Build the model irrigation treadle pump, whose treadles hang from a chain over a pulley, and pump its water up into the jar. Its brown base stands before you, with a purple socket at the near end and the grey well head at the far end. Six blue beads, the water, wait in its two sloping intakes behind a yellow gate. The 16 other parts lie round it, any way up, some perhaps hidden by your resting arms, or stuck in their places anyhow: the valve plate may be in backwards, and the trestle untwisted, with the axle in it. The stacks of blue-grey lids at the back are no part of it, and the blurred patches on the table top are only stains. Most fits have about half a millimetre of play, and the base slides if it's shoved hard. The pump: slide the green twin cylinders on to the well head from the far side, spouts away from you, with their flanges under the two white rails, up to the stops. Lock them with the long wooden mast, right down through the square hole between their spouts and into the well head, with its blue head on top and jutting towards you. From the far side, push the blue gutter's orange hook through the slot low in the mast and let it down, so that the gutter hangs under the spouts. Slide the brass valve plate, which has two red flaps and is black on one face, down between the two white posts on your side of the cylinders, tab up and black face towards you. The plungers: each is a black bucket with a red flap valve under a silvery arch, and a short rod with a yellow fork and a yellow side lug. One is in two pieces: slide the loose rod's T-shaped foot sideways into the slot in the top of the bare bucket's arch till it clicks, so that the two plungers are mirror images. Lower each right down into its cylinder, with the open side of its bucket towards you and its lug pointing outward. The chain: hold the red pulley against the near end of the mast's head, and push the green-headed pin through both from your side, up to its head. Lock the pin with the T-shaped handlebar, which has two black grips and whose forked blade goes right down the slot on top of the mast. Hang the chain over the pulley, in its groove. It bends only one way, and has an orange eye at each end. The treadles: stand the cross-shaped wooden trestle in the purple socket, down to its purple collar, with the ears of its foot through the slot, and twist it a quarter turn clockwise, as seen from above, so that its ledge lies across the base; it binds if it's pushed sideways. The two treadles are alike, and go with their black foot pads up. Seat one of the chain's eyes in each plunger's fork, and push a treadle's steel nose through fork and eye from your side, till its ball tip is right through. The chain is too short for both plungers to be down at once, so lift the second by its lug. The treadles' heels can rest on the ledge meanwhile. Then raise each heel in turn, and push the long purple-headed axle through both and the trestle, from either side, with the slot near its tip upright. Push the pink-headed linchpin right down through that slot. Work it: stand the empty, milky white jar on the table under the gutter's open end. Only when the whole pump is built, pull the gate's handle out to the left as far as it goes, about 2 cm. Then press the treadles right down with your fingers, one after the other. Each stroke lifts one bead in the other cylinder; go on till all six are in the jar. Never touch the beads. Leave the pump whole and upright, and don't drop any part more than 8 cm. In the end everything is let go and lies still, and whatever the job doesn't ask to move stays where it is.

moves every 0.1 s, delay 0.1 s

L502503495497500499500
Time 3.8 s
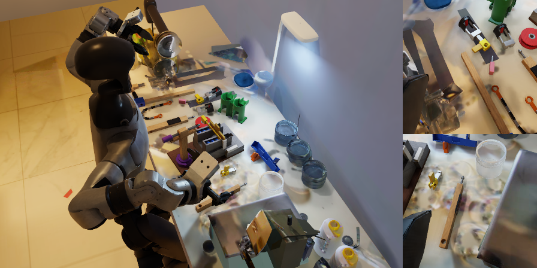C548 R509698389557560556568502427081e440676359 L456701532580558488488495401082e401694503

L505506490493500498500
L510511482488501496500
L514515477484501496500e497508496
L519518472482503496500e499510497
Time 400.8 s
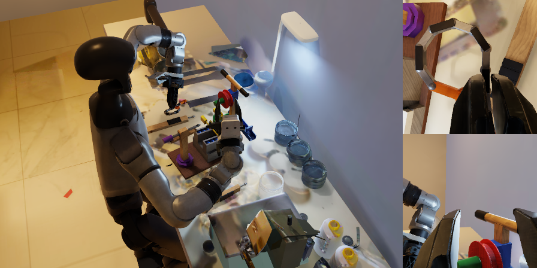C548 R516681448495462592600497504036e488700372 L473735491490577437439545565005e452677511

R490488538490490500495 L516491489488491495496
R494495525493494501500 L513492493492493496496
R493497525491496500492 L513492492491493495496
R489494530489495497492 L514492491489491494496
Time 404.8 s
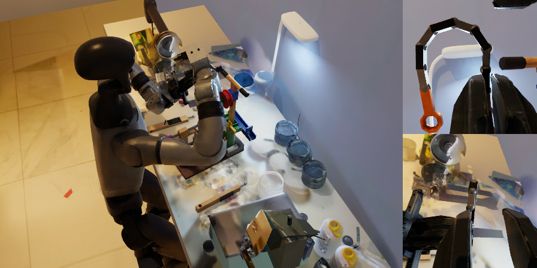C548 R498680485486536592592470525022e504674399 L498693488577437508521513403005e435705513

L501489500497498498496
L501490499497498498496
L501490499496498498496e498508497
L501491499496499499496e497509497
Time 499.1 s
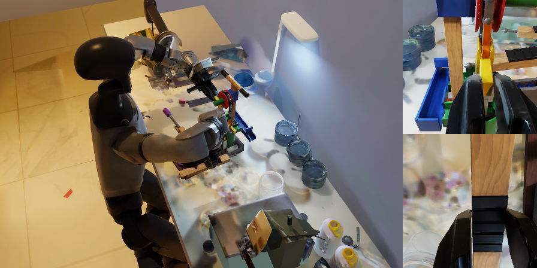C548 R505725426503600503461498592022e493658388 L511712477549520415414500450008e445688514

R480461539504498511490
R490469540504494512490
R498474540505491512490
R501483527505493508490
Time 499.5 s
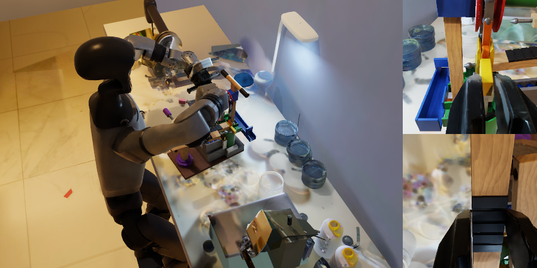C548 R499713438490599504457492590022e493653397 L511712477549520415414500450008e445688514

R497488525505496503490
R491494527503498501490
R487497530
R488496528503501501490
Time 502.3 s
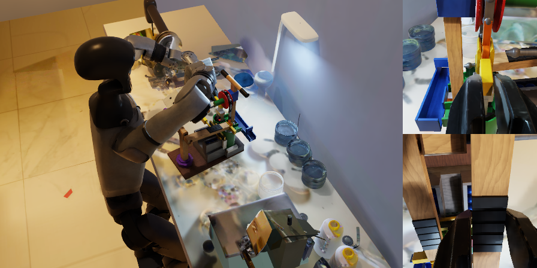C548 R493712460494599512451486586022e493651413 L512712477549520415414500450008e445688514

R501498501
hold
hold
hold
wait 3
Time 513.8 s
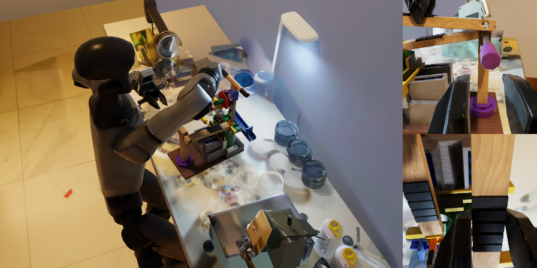C548 R501713465502599513450490586022e494654418 L469718477553491416415501447022e404706502

L498500496
L498500496
L498500496
L498500496
L498501496
L498501498
L499501499
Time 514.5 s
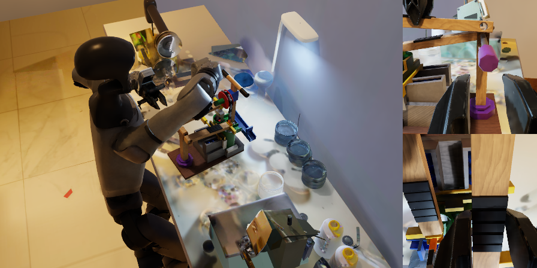C548 R501713465502599513450490586022e494654418 L469718476552490415415500448022e404706502

hold
hold
L502499493
L505497488
L504497489
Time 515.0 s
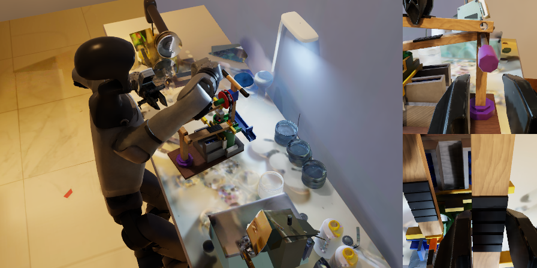C548 R501713465502599513450490586022e494654418 L469718475553490415415500447022e404706502

L505498489
L505499490
L505499489
L503500493
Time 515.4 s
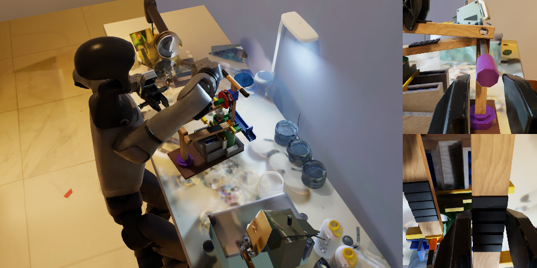C548 R501713465502599513450490586022e494654418 L471717471552490415415500447022e405706503

L502500493
L502500494
L502500493
L502500493
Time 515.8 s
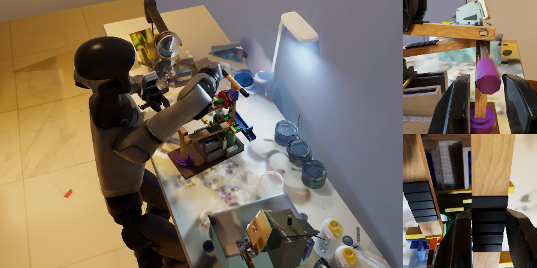C548 R501713465502599513450490586022e494654418 L472717469552491415415500447022e405707503

L503499493
L502499494
L501499496500500500478
L500500498500500500478
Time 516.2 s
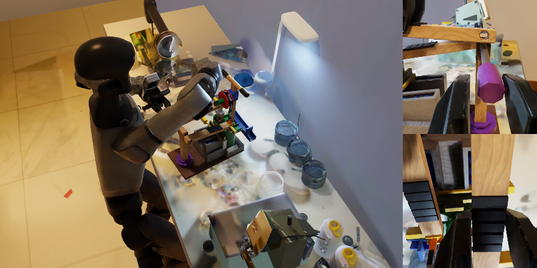C548 R501713465502599513450490586022e494654418 L473717468552491415415500448019e406707503

L500500499500500500485
L500500499500500500485
L500500499500500500485
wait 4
L499500501
L498500503501501502490
L497500505502501502490
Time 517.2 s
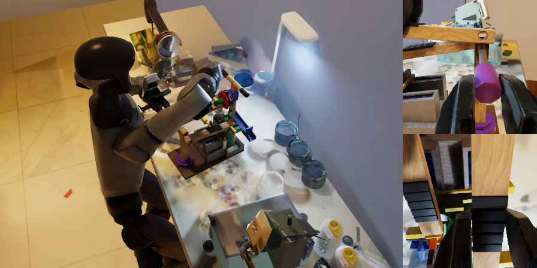C548 R501713465502599513450490586022e494654418 L473717467552491415415500448016e406707503

L497500506502501503490
L498500506502500502490
L498501506503501502490
L495501510502501502490
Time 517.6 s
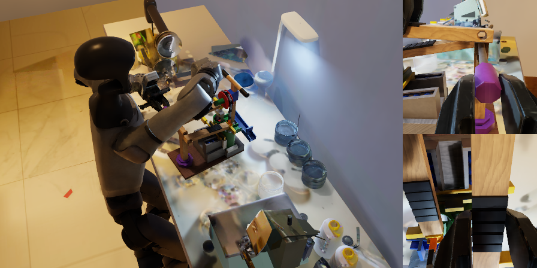C548 R501713465502599513450490586022e494654418 L472716469551494414414501449016e406705504

L493502513
L492502517
L492501517
L492500517
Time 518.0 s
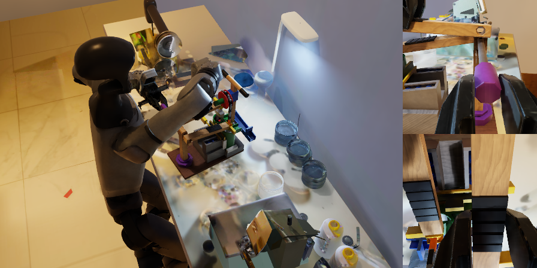C548 R501713465502599513450490586022e494654418 L470716472551495414414499449016e405703504

L493499515
L495497513
L498498509
L498499508
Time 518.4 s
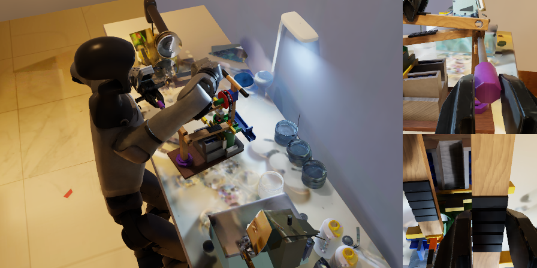C548 R501713465502599513450490586022e494654418 L467717476551496414414498449016e404702503

L498499507
L498498508
L498498508
L497498509
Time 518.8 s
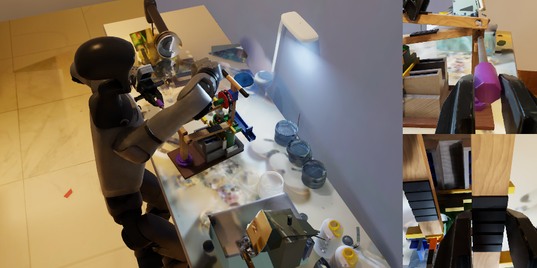C548 R501713465502599513450490586022e494654418 L466717478550496414414498450016e403702503

L498499508e501492503
L499499506e502493503
L500499503
L500499503
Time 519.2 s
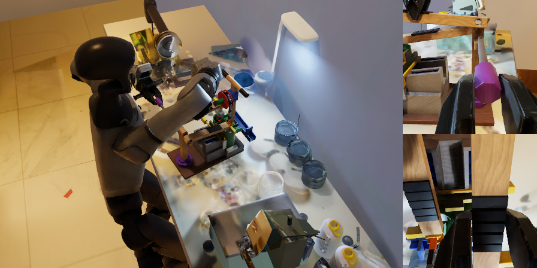C548 R501713465502599513450490586022e494654418 L466717479550496414413499450016e404700504

L500499503
L500499503
L500499503
L500499503
L501499503
L501499503
L501499503
L500499503
L500499503
hold
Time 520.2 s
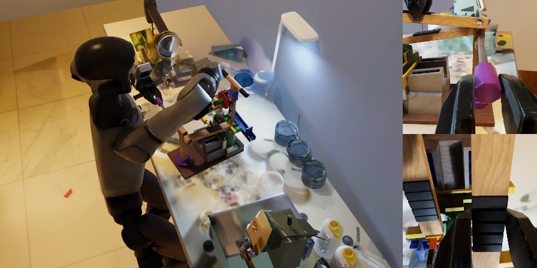C548 R501713465502599513450490586022e494654418 L466717480551496414414498449016e404700504

hold
hold
hold
R500501500500501498490
R500502500499501496490
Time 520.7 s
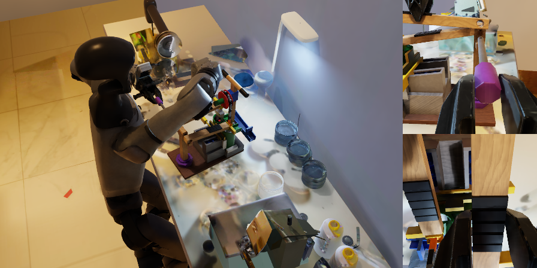C548 R500713465502599513450490586022e494654418 L465717480551496414414499449016e404700504

R501503499499500495490
R501504499499500494490
R501504499499500494490
R501504499499500494490
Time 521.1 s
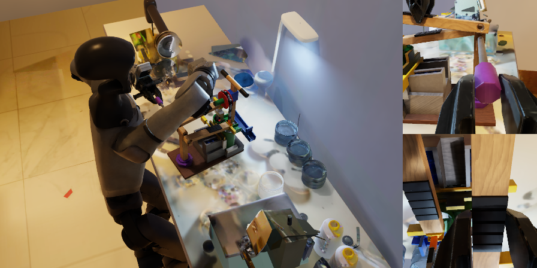C548 R500713465508599512450493586022e493653418 L465717480551496414414499449016e404700504

R501505499498500494490
R501505498498500494490
R501504499499500496490
R501503499
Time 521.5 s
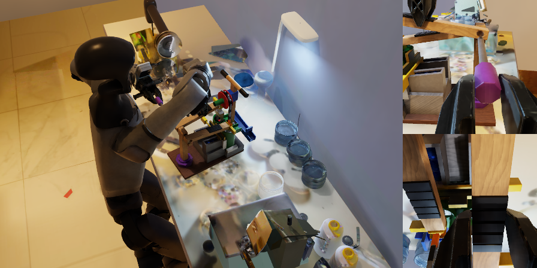C548 R500714465514598511450498586022e491651418 L465717480551496414414499449016e404700504

hold
hold
hold
hold
R500501499 L501500498
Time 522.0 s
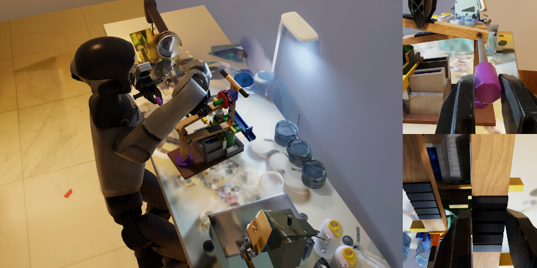C548 R501715465515598511450498586022e491651418 L465717480551496414414499449016e404700504

L503500496
R500501499 L502500495
L502501493
L502501493
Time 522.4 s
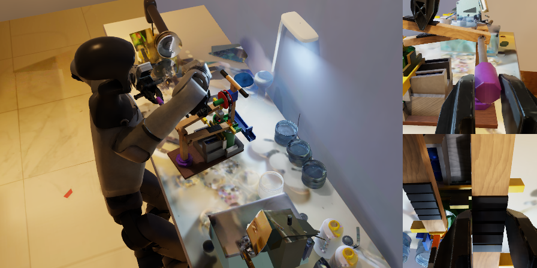C548 R501715465516598511449498586022e491651419 L466716480552496415414499448016e404700504

L501501493
L501501493
L502501493
L501502494
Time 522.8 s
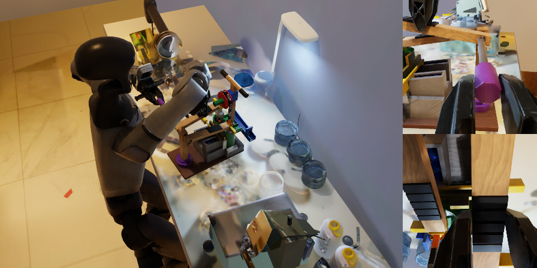C548 R501715464516598511449499586022e491651418 L467716478552496415414499448016e404700504

L502501493
L502501493
L503500492
L502500494
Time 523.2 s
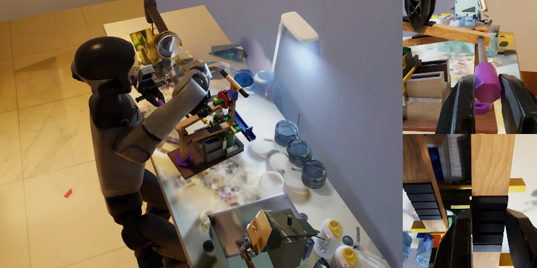C548 R501715464516598511449499586022e491651418 L468717477551496414414499449016e404700504

L502500494
L502500494
L503500493
L502500494
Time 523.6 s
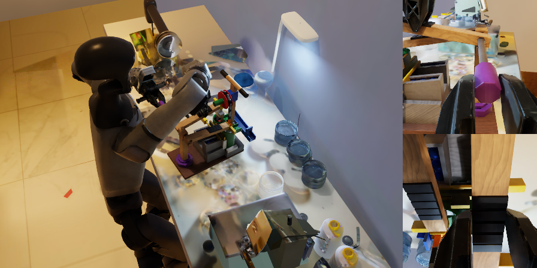C548 R501715464516598511450499586022e491651418 L469717475551496414414499449016e405701505

L502500494
L503500493
L503500492
L502500494
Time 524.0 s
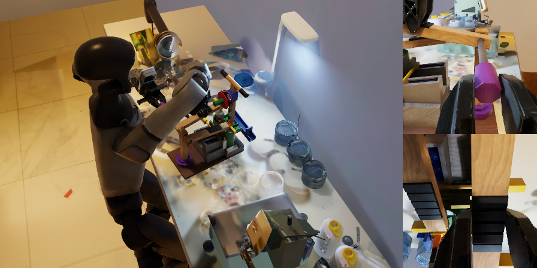C548 R501715464516598511450499586022e491651418 L470717474551496414414499449016e405701505

L502500494
L503500493
L500500500
L500500500
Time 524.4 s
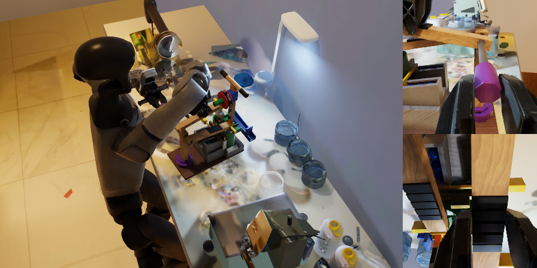C548 R501715464516598511449499586022e491651418 L470717473551496414414499449016e405701505

hold
hold
hold
R500500499500500500515
R500500499500500500515
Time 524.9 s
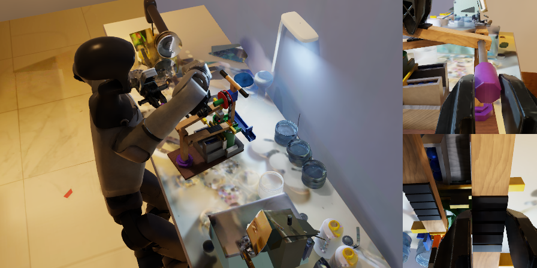C548 R501715464516598511449499586023e491651418 L470717473551496414414499449016e405701505

R500500500500500500512
hold
hold
hold
